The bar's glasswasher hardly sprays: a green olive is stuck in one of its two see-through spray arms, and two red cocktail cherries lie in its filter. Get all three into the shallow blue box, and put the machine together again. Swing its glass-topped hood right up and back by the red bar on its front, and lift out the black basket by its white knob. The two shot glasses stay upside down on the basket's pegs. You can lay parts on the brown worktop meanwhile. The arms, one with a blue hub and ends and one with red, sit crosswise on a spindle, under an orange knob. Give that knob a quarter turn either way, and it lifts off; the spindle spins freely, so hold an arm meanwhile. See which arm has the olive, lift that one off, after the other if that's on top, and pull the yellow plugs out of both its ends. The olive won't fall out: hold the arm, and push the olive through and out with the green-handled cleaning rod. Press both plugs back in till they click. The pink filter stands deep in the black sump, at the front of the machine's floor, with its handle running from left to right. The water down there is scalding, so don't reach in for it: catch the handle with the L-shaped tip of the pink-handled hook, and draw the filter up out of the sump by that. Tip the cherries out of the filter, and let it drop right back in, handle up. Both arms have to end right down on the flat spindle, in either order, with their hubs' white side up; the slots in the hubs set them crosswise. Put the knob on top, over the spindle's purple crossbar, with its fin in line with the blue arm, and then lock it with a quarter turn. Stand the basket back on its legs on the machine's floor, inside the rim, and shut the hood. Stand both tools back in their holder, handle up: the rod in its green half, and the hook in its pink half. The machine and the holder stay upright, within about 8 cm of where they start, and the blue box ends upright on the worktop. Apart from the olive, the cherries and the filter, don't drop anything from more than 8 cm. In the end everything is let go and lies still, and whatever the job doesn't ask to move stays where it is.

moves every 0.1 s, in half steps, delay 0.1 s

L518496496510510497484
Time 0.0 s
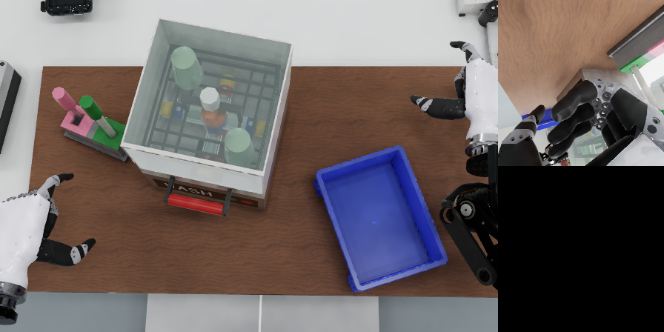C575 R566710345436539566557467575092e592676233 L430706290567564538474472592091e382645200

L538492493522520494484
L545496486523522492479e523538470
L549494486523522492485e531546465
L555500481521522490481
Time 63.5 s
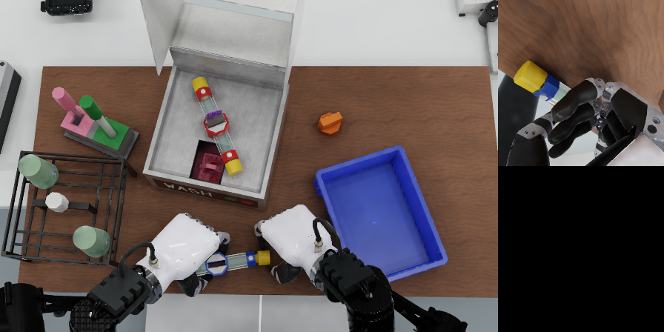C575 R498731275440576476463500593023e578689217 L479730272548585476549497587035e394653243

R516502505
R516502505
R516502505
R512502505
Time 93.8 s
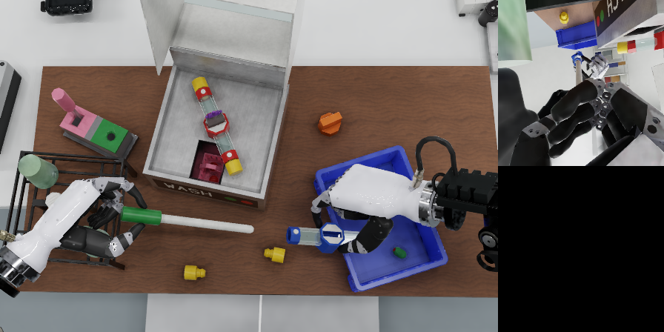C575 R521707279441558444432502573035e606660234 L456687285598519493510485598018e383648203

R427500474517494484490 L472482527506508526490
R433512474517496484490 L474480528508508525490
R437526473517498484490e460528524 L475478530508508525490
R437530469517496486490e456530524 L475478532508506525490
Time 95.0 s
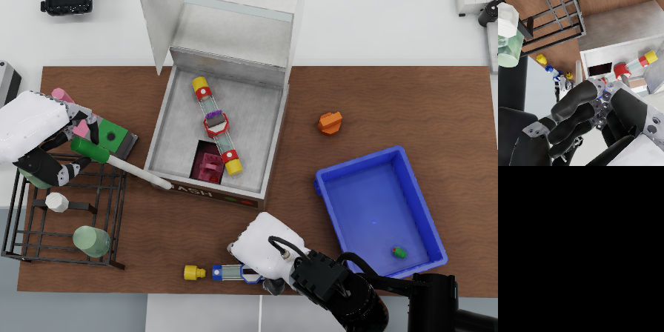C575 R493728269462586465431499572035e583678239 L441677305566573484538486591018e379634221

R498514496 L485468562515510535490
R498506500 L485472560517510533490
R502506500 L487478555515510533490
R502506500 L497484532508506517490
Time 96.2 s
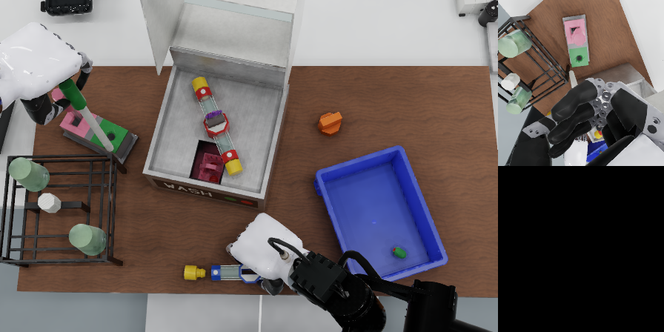C575 R492730269461585465431499572035e582682234 L434676323520597490556497583018e385633240

R504504500 L498508504
R502504500 L500508504
R502504500 L498508502
R504504500 L498508500
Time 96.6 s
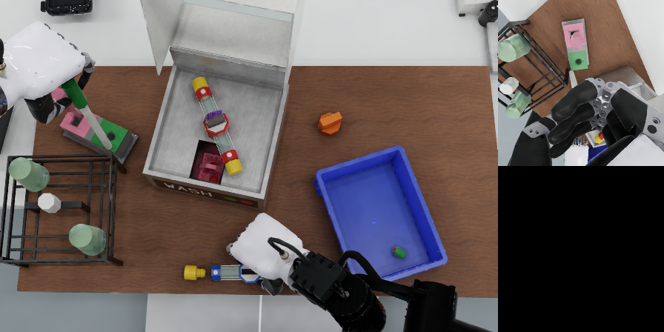C575 R492730269461585465431499572035e582682234 L434678324518598491557497582018e385634241

R504504500 L496506500
R502504500 L496502500
R502504500
R504504500
R504504500
R502504500
R502504500
R504504500
R504504500
R502504500
R502504500
R504504500
R504504500 L502500500506500503490
R502504500 L502502500514500503490
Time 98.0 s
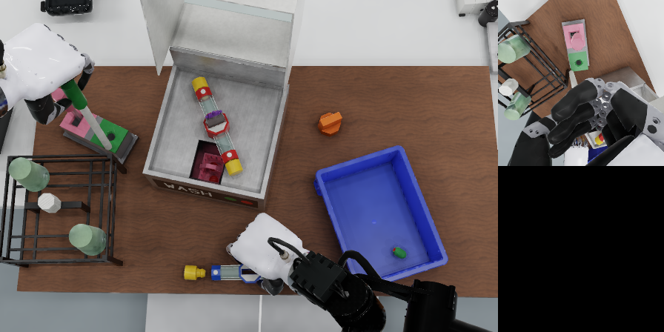C575 R492730269461585465431499572035e582682234 L434678324518598492557497582018e385634240

R502504500 L502504496516502503490
R504504500 L499506494514500505490
R504504500 L500508496510500503490
R502504500 L502512496508500501490
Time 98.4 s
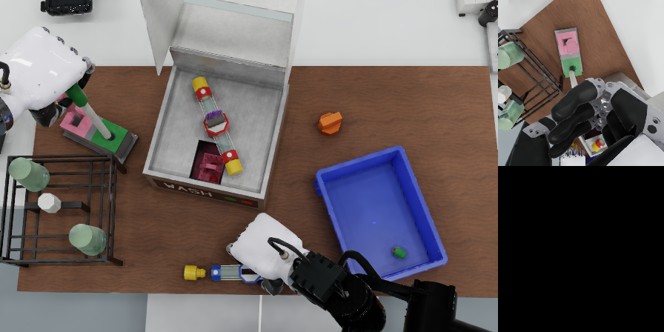C575 R492730269461585465431499572035e582682234 L434679324516599503557489581018e383635237

R502504500 L500510498
R504504500 L502510496
R504504500 L500510500
R502504500 L502512500
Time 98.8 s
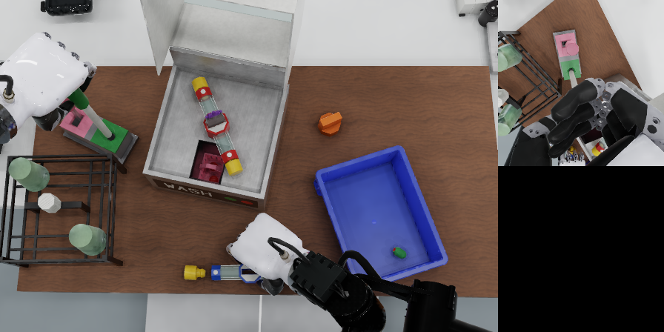C575 R492730269461585465431499572035e582682234 L434680324515599506557486581018e383636235

R502504500 L502512500
R504504500 L504512498
R504504500 L502510498
R502504500 L504512500
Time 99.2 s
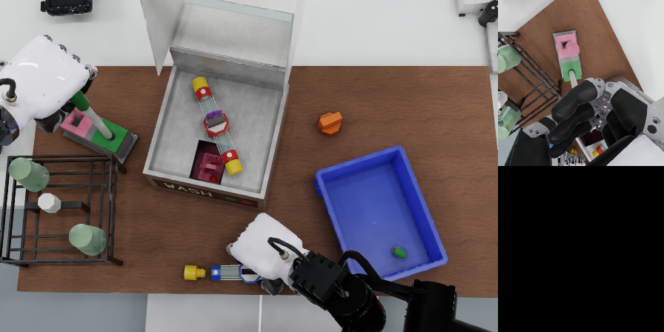C575 R492730269461585465431499572035e582682234 L434682324515599506557486581018e383636235

R502504500 L504512500
R504504500 L504512500
R504504500 L502512500
R502504500 L502514500
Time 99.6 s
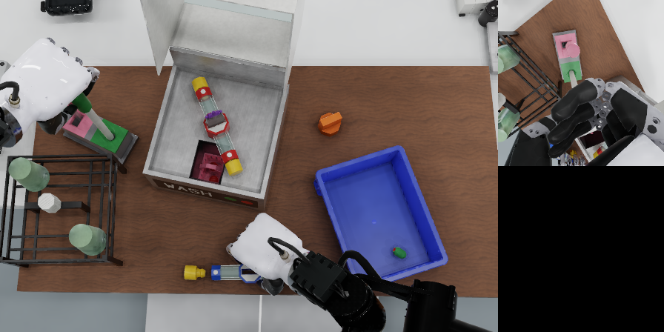C575 R492730269461585465431499572035e582682234 L434684324515599506557486581018e383637235

R502504500 L502512500
R504504500 L502512498
R504504500 L502512498
R502504500 L502514500
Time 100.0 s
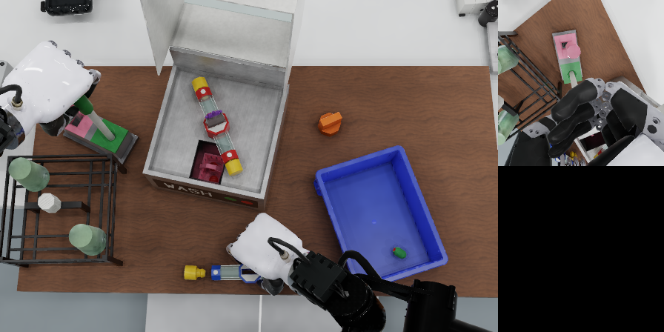C575 R492730269461585465431499572035e582682234 L434686324515599506557486581018e383638235

R502504500 L502514500
R504504500 L502514500
R504504500 L502512500
R502504500 L502512498
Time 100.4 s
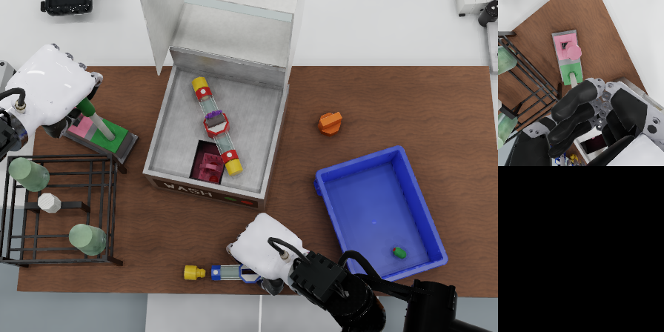C575 R492730269461585465431499572035e582682234 L434688324515599506557486581018e384639235

R502504500 L502512498
R504504500 L502514500
R504504500 L502514500
R502504500 L502514500
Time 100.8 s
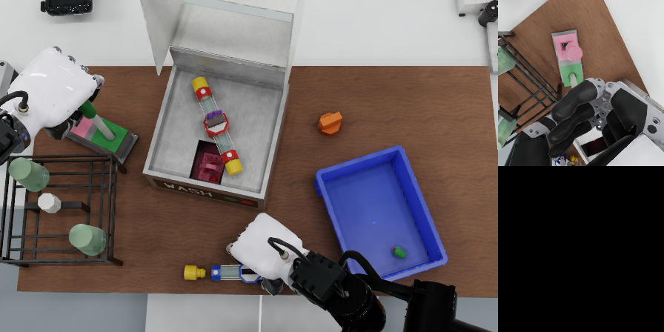C575 R492730269461585465431499572035e582682234 L434690324515599506557486581018e384640235

R502504500 L502510500
R504504500 L502510500
R504504500 L502512500
R502504500 L502512498
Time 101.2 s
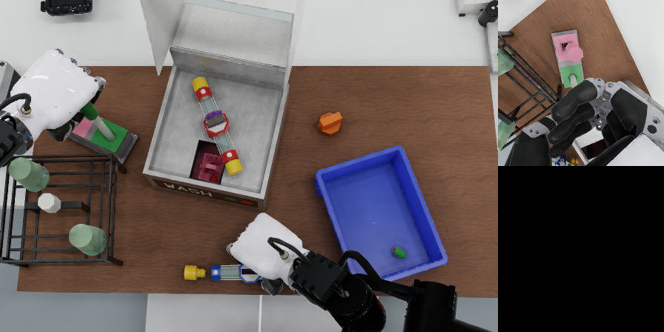C575 R492730269461585465431499572035e582682234 L434692324515599506557486581018e384640235

R502504500 L502508498
R504504500 L502504500
R504504500 L502504500
R502504500
R502504500
R502504500
R504504500
R504504500
R502504500
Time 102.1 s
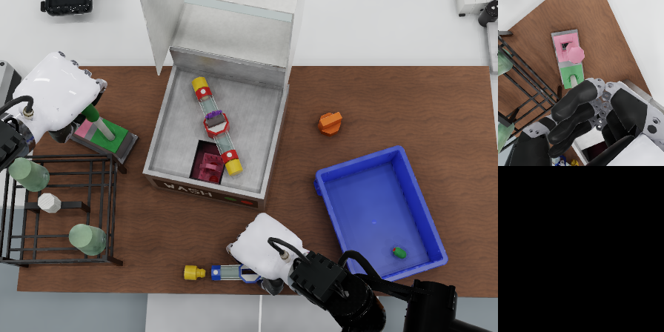C575 R492730269461585465431499572035e582682234 L434693324515599506557486581018e384641235

R502504500
R502504500 L502500500500500500532
R502504500 L500500500500500500532
R502504500 L500500500500500500522
R504504500 L500500500500500500506
R502504500
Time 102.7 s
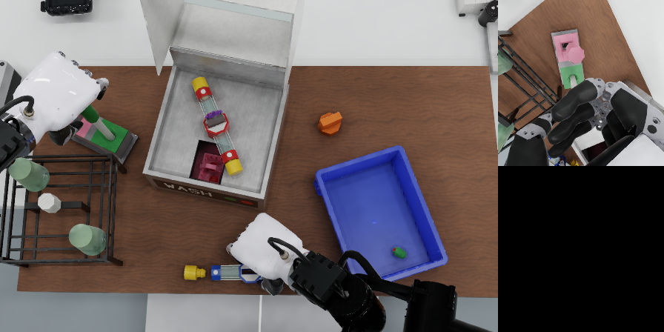C575 R492730269461585465431499572035e582682234 L434693324515599506557487581040e384641235

R502504500
R504504500
R504504500 L500472500
R502504500 L500444500
R502504500 L507438493502500498500
R502504500 L514454481498500496500
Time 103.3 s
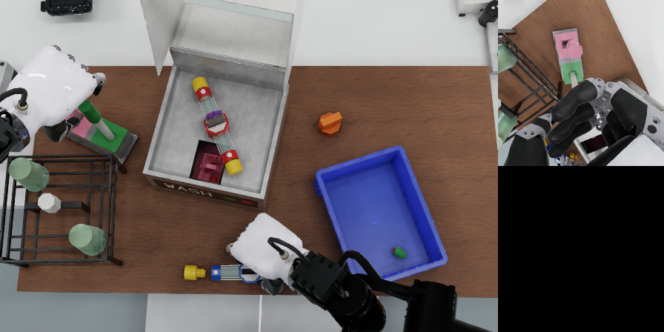C575 R492730269461585465431499572035e582682234 L435687324516599505557487581040e384639235

R504504500 L527486463493496491500
R504504500 L536506453491494485500
R502504500 L530520453489498489500
R502504500 L528524457491496491500
